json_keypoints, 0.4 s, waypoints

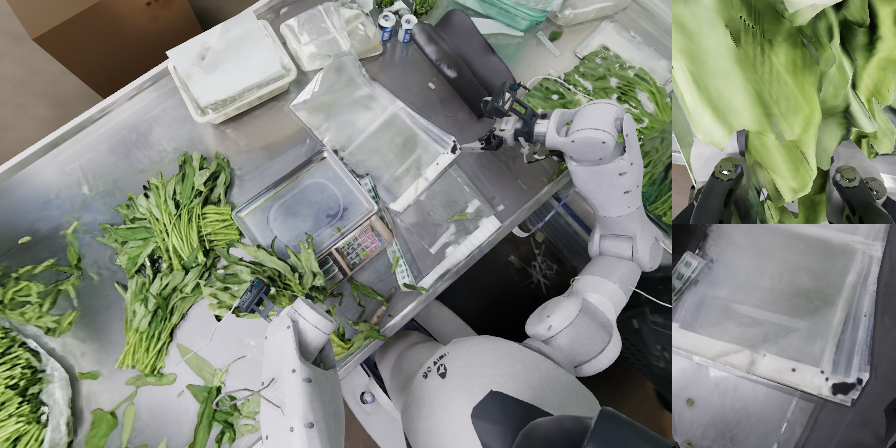R 457 -445 243, 75 32 -57, 37 -93 -4, 126. L 394 155 190, 19 3 -98, 28 -96 2, 25. Camera 368 59 935, 16 -14 -98, -65 -76 0
{"right": {"points": [366.8, -483.9, 311.9, 430.5, -377.1, 246.5, 484.0, -513.0, 240.0]}, "left": {"points": [372.1, 151.6, 308.0, 400.7, 133.6, 190.7, 388.0, 177.3, 189.7]}}

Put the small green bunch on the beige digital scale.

{"left": {"points": [449.6, 19.3, 307.7, 470.9, 3.5, 190.2, 473.8, 23.3, 189.8]}}
